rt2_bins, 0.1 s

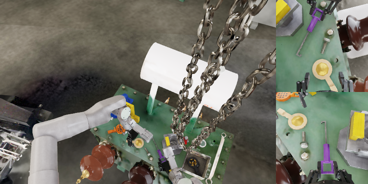R 415 -22 21, 47 52 -71, 74 -67 0, 27. L 445 147 55, -10 -38 -92, -97 23 1, 69. Camera 149 0 1107, 47 22 -86, 43 -90 0

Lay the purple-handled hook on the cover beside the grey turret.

0 128 128 128 128 128 128 255 128 128 128 128 128 128 0
